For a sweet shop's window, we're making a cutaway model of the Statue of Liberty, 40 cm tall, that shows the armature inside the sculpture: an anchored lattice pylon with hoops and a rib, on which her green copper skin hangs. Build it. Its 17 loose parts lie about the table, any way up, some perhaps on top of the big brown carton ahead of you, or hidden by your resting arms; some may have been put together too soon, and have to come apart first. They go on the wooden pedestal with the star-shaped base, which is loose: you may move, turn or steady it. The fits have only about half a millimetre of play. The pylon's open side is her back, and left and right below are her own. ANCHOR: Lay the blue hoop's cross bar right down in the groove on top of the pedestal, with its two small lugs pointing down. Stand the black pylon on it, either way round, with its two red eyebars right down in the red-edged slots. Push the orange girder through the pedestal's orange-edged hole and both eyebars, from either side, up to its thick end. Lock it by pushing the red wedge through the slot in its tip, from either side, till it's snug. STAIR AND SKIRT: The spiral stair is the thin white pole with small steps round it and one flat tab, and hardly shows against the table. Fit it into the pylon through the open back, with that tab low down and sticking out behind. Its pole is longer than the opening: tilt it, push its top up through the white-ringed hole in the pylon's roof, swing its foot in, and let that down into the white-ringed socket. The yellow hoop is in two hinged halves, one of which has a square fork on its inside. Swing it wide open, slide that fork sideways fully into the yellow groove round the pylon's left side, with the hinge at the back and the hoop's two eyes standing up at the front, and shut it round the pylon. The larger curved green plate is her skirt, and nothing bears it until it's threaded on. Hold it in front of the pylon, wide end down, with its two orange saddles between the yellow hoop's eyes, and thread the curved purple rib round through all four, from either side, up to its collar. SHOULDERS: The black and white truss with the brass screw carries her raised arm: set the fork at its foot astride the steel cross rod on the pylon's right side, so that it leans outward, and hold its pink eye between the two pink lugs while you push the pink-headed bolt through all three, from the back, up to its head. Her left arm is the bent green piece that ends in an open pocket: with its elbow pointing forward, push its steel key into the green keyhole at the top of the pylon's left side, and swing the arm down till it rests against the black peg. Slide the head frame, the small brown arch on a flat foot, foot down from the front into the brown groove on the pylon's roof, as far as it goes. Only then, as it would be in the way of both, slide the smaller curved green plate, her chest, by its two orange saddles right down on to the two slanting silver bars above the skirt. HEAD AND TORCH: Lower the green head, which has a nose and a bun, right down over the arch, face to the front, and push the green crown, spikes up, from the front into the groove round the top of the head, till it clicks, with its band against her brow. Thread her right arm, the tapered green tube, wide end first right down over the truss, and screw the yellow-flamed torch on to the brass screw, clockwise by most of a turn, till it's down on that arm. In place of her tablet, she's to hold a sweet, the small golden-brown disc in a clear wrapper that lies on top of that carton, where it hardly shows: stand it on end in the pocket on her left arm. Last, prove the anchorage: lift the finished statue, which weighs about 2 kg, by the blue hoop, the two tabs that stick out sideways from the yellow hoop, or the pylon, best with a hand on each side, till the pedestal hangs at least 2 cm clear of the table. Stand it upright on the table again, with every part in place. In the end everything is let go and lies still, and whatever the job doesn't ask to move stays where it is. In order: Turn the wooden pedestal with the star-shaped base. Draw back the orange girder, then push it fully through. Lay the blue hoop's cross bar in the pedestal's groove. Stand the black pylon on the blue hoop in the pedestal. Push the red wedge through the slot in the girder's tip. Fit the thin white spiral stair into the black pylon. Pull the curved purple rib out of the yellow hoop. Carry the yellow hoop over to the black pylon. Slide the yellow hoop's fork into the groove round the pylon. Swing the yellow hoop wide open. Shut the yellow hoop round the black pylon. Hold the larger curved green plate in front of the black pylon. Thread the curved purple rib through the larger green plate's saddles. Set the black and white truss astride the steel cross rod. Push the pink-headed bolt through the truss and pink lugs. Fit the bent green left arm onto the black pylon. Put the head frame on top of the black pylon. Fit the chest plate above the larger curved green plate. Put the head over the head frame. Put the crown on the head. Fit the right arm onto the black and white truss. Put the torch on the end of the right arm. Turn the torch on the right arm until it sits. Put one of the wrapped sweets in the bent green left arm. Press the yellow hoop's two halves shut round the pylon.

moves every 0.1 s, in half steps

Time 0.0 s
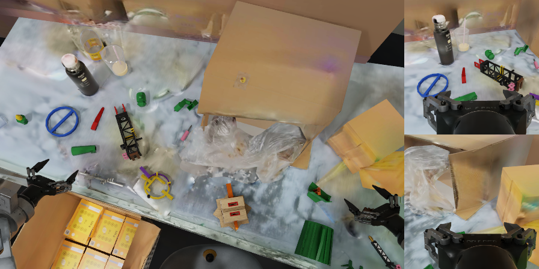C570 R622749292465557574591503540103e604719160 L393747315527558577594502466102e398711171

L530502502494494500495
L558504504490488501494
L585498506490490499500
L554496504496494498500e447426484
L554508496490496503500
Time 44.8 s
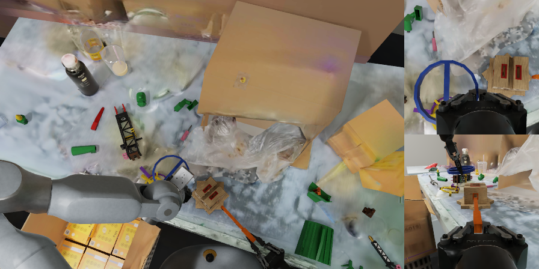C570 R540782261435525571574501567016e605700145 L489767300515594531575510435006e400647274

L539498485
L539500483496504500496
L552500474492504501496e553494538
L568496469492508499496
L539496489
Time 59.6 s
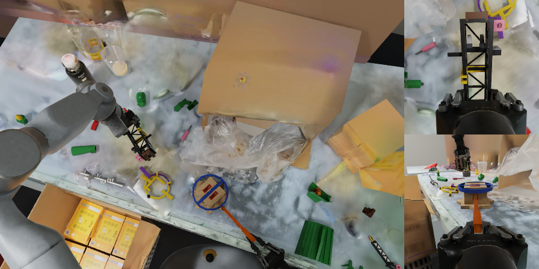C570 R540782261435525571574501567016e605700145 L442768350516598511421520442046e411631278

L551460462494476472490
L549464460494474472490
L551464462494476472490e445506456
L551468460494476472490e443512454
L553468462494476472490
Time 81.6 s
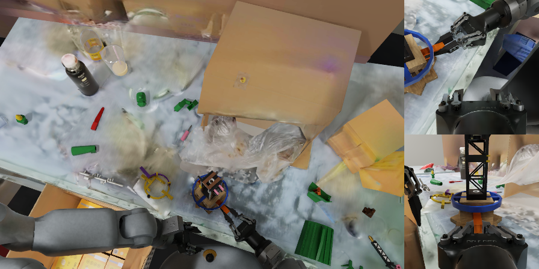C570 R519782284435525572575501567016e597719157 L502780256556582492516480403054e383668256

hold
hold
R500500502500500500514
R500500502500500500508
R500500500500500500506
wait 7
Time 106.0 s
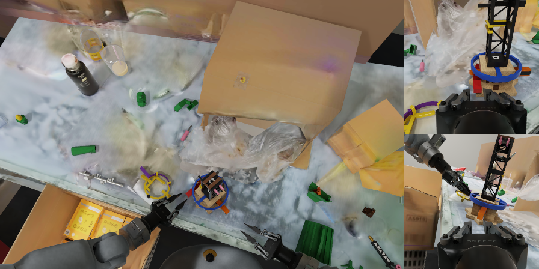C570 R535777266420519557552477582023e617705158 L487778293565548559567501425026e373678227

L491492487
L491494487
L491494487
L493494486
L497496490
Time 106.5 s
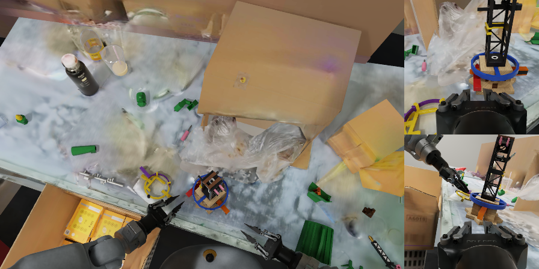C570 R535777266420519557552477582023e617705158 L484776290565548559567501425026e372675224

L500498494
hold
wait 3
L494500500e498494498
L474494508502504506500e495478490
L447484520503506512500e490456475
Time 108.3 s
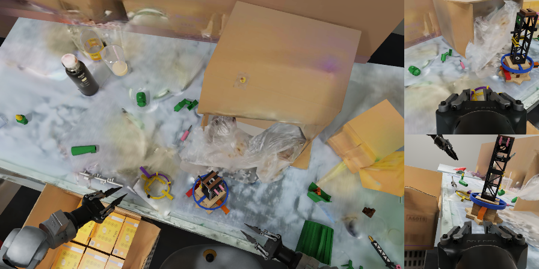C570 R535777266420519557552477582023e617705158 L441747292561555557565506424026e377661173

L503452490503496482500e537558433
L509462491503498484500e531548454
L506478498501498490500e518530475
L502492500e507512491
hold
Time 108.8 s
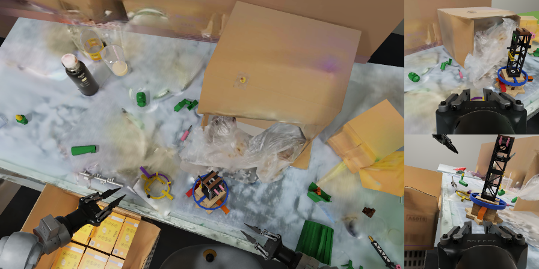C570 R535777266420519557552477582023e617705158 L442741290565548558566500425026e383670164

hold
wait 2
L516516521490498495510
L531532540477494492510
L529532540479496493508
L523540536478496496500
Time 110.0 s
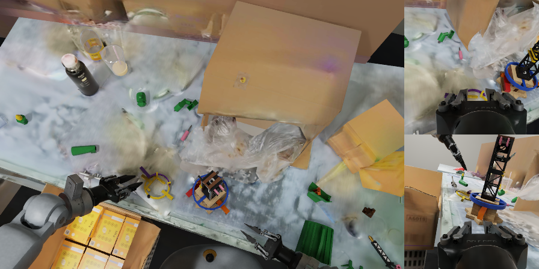C570 R535777266420519557552477582023e617705158 L450759304562567542573471438036e370664200

L463554515469492520500
L447548510472492524500
L439538510476492526500
L430528509478490526500
L426518509480490526500
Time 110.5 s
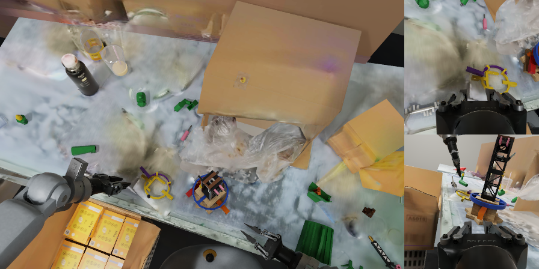C570 R535777266420519557552477582023e617705158 L436770304542587526584474452036e370657214

L449508510489494517500
L447500510491494517500
L432500503487490521500
L434498505489492521500
L428494501490492523500e517426541
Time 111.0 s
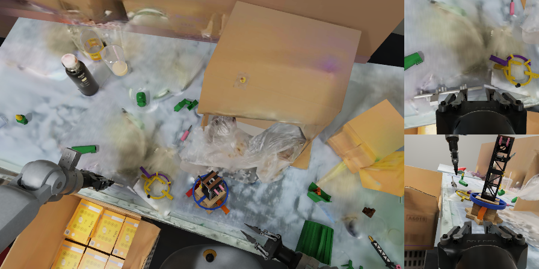C570 R535777266420519557552477582023e617705158 L421770305526595519590483460036e371647222

L426492499489490521500e523420546
L426490503491492521500
L450496502495496514500
L462494501497496510500e522452532
L462494501495496510500e529442540
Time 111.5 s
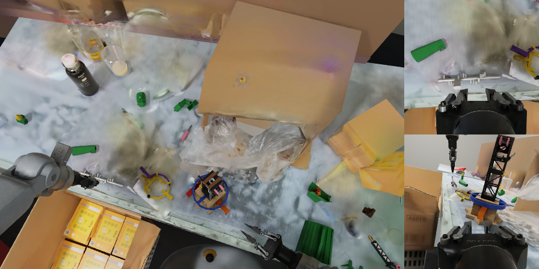C570 R535777266420519557552477582023e617705158 L409768304513598513594492466036e376633231

L458492503495496512500
L468496500497496510500
L474498498497498508500e528460534
L480496501498498506500e537450543
L476498502498498506500
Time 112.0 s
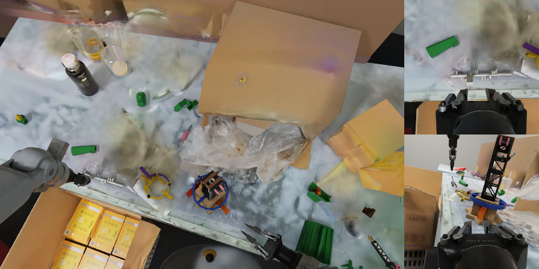C570 R535777266420519557552477582023e617705158 L402767305506599511595498469036e383623239

L480500497496498506500
L482498499496498506500e526472530
L482498503e532468534
L486500501
L492502499
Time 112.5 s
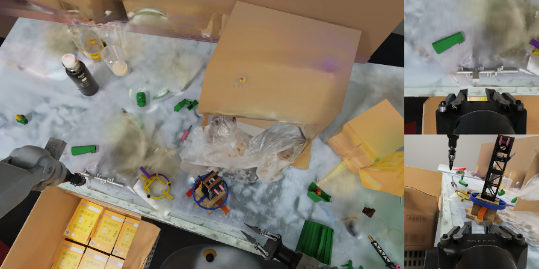C570 R535777266420519557552477582023e617705158 L399767305503600509595500470036e387619244

hold
hold
L501524514
L506544524
L506540524498498502500
L503530520e521512547
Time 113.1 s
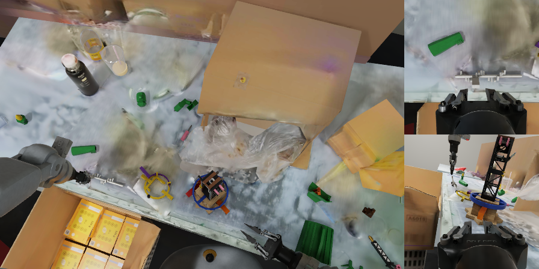C570 R535777266420519557552477582023e617705158 L401774308503600508596500471036e388624250

L501528516e521508541
L499526510
L500520506
L503514508
L500514506
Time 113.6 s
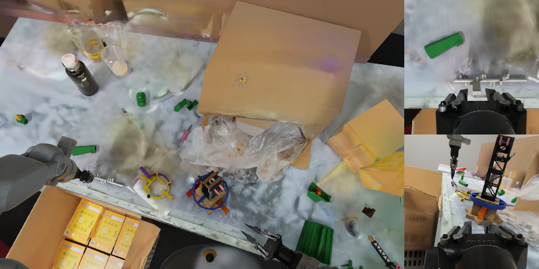C570 R535777266420519557552477582023e617705158 L401779309503600508596500471036e391626256

L498514506
L500512506e511504517
L500512506e511504517
L498512502
L498506500500500500464
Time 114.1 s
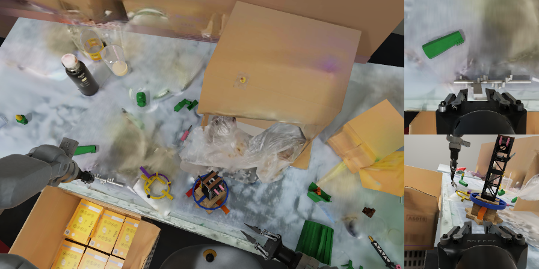C570 R535777266420519557552477582023e617705158 L400783309502600508596500471031e392628259

L502500504502500500464
L502498504502500500476
L502498504500500500486
L500498504500500500486
L500498504500502500486
hold
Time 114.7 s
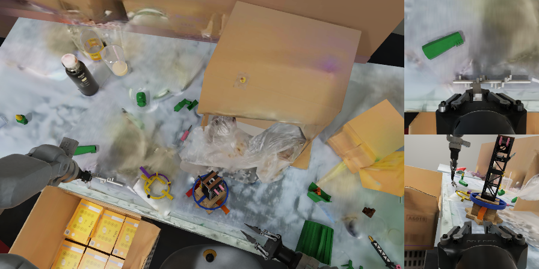C570 R535777266420519557552477582023e617705158 L401783310502600508596500471016e392627259

hold
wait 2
L500482500
L498462500
L498452500
L500454496
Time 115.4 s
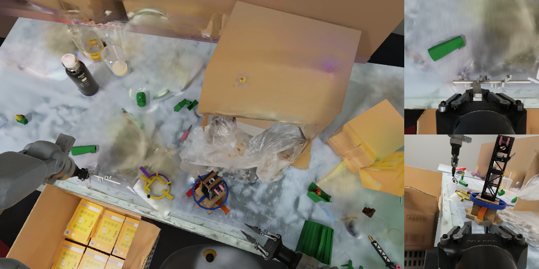C570 R535777266420519557552477582023e617705158 L400775310502600508595501470016e392623256

L502474496
L502492498
L500500496
hold
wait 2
L502500498e487510489
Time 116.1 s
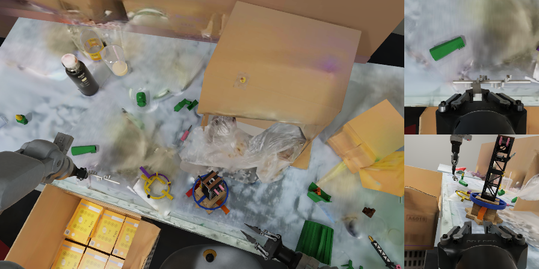C570 R535777266420519557552477582023e617705158 L400773310502600508595500470016e392622254

L502500500e464528469
L502500504e459534463
L503498508e478518479
L500498506
L498500504
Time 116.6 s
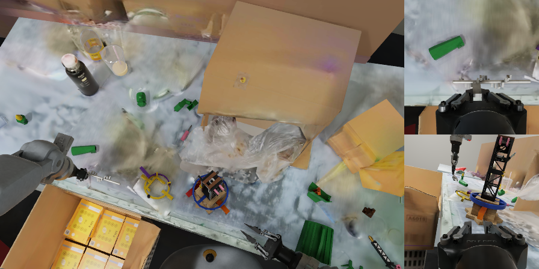C570 R535777266420519557552477582023e617705158 L400773310502600508595500470016e386626249

L498500504
hold
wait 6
L529496488497492490490
L556492476494486478490
L551490478497490480490e512480503
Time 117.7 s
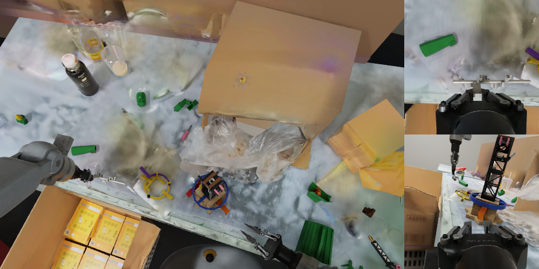C570 R535777266420519557552477582023e617705158 L407772307511599506597491476016e385627247

L551490480497488480490e517474509
L558488474494486478490
L548492476497490482490
L550492476497490480490
L562488474496486474490e497494490
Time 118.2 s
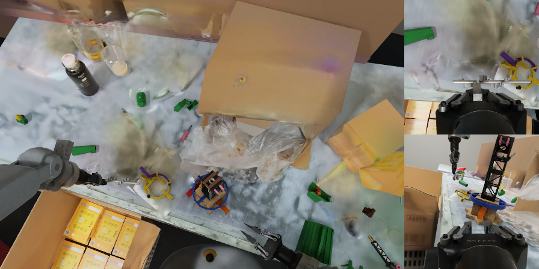C570 R535777266420519557552477582023e617705158 L420770302529596506595472488016e385625245

L550492476497488480490e504490498
L548492476497488482490
L562488474496486476490
L550490476499490480490
L551490478499490480490
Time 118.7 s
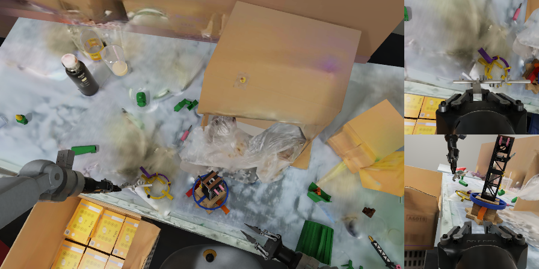C570 R535777266420519557552477582023e617705158 L433767296544589508590456499016e382626241

L564486475498486474490e486514479
L552490476498488478490
L550492476499488480490
L563488477498486476490
L554490476498490478490
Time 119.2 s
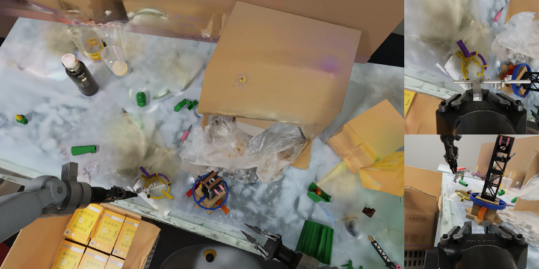C570 R535777266420519557552477582023e617705158 L448765291560579513578438509016e378631235

L553488478500490478490
L560486476500486476490
L552490476499488480490
L554488476498488478490
L564486475500486474490
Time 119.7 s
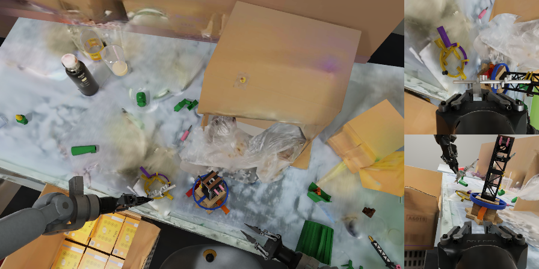C570 R535777266420519557552477582023e617705158 L461762286572566521564425517016e374638229

L554492472499490480490
L552488474501490480490e493526490
L562484476502486474490e491540485
L554490474498488478490
L553488478501488480490
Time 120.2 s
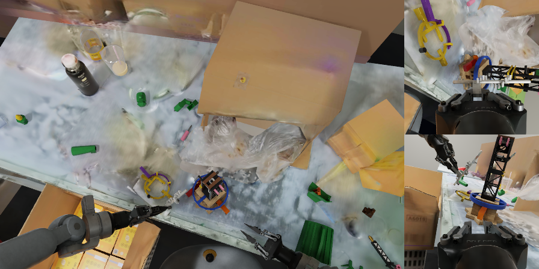C570 R535777266420519557552477582023e617705158 L474760281581551529546414522016e371648224

L557486482504488478490
L554488476500490478490
L544492493501492486490
L538496499501496492490
L534496498499498492490
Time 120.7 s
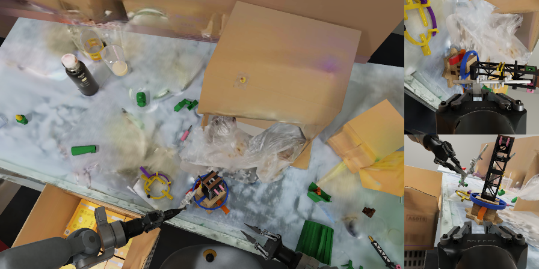C570 R535777266420519557552477582023e617705158 L485758279584539537532408524016e372655229

L526496500500498494490
L522496502
L518496501500500496490
L518494501500498494490
L516498503
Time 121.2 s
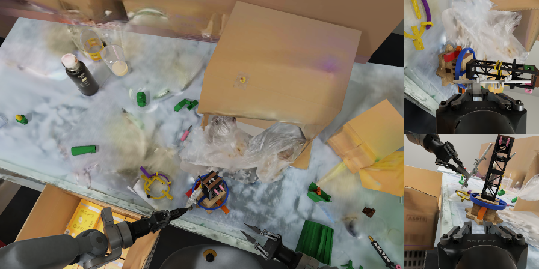C570 R535777266420519557552477582023e617705158 L490758279585536538529407525016e374657236

L516498501502498496490
L514494501
L506498500
L502498502
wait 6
L504498502
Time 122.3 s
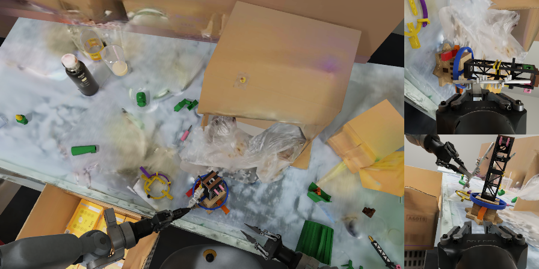C570 R535777266420519557552477582023e617705158 L492758279585535539527407524016e375658239

L504500502
L506500502
L506498502
L508498505
L511500507502500498490
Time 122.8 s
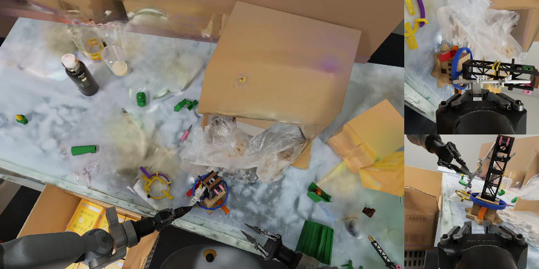C570 R535777266420519557552477582023e617705158 L493757281585534539526407524016e376658241

L511502507
L509504507502500498490
L511500509502502496490
L511502509502502498490
L509502509502500498490
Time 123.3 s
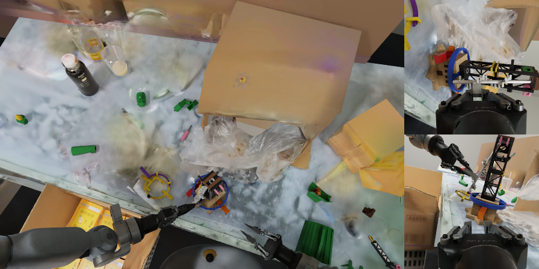C570 R535777266420519557552477582023e617705158 L496757283587531539524406522016e378660246

L509502507502500498490
L509502509504500498490
L511502511
L511504509502500498490
L511502507502500496490e502516502
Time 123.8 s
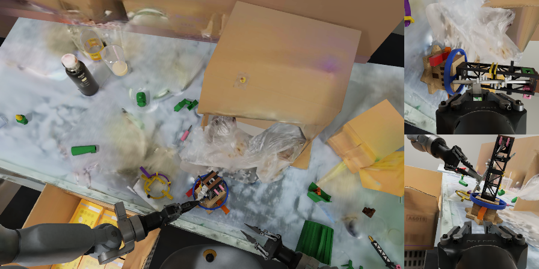C570 R535777266420519557552477582023e617705158 L499758285587528540522404520016e380663250

L504502504e498512494
hold
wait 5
L500500502502500500490
L502500504504500498490
L504498504
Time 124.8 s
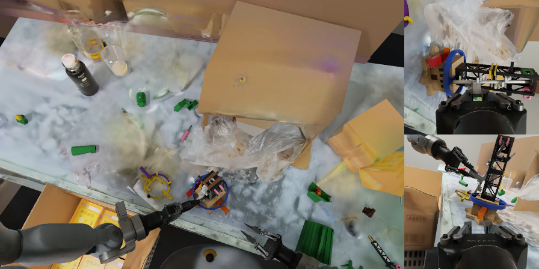C570 R535777266420519557552477582023e617705158 L499758286587526541520404519016e380665250

L506500504504500496490
L506498506504500496490
L504502504504500498490
L504498506504500496490
L504498504e500514496
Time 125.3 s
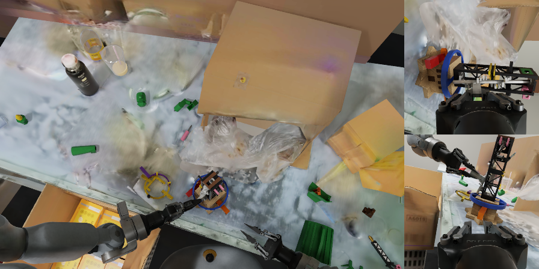C570 R535777266420519557552477582023e617705158 L501758287588522541517403516016e381667252

L504498506504500498490e498512494
L504498504504500496490
L504498504
L504498504504500498490
L504496504
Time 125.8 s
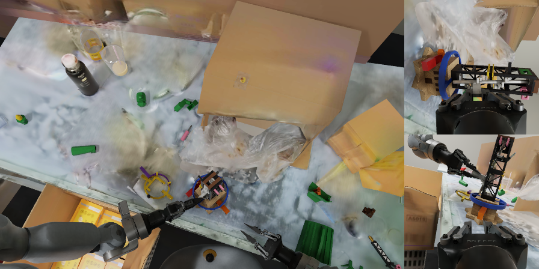C570 R535777266420519557552477582023e617705158 L501758287589519542515402514016e381669252

L504496502
L504492502502500498490
L504492504
L504492504
L504492502502500498490
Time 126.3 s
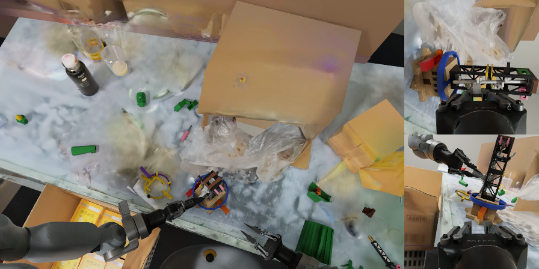C570 R535777266420519557552477582023e617705158 L502757288589518542514402513016e381670252

L506490504504500496490
L506492504504500496490
L504496504504500496490e500512496
L504496504e500512496
L504498506504500496490
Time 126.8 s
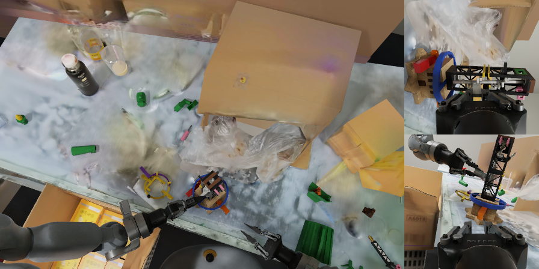C570 R535777266420519557552477582023e617705158 L503755289589514542511401510016e382672252

L506498506506500494490
L506502506506500494490
L506502506506500494490
L506502506506500494490
L506502506506500494490
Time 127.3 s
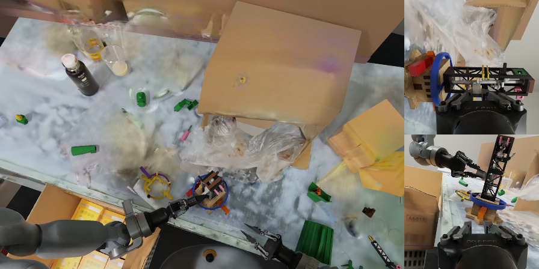C570 R535777266420519557552477582023e617705158 L504755290590507543505400505016e384676255

L506502506506500494490
L506502506506500496490
L506502506506500496490
L506500506506500494490
L504500504e502514498
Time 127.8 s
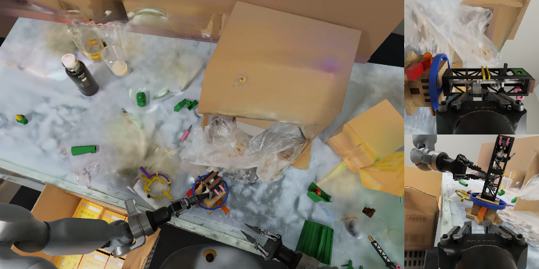C570 R535777266420519557552477582023e617705158 L506756291590500543500400501016e387680257

Le498506494
hold
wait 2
L500502500
L500504500
L500504500
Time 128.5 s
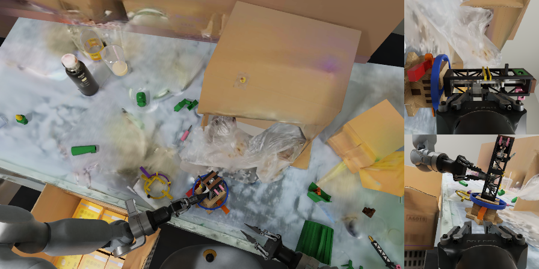C570 R535777266420519557552477582023e617705158 L505757291590500543500400500016e387682256

L502504500
L502504500
L502504500
L502504500
L502508500
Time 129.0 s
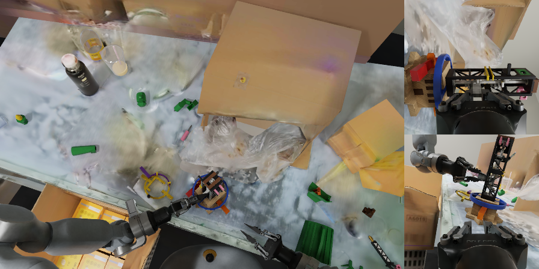C570 R535777266420519557552477582023e617705158 L506758291590500543500400500016e387683256

L500508500
L500504500
L502502500
L502504500
Le497504492
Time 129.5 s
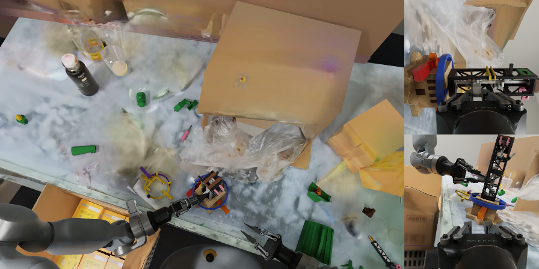C570 R535777266420519557552477582023e617705158 L506759291590500543499400500016e388684257

Le495504492
L500500500
hold
hold
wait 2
L500500500500500500514
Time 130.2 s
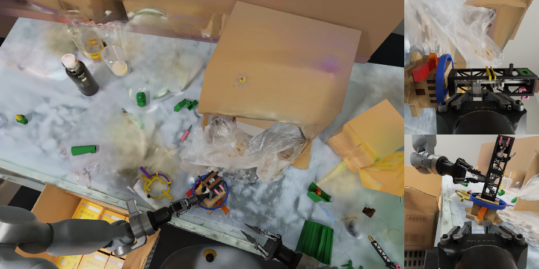C570 R535777266420519557552477582023e617705158 L506759291590500543500400500016e387684256

L500500500500500500510
L500500500500500500507
hold
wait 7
L473500488
L446500474
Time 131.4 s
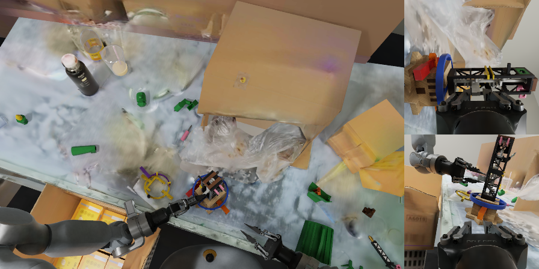C570 R535777266420519557552477582023e617705158 L502758289590499543499400500024e386683254

L432506469
L457504481
L472498494510512505500
L478490496521524509500
L477494510525526512500
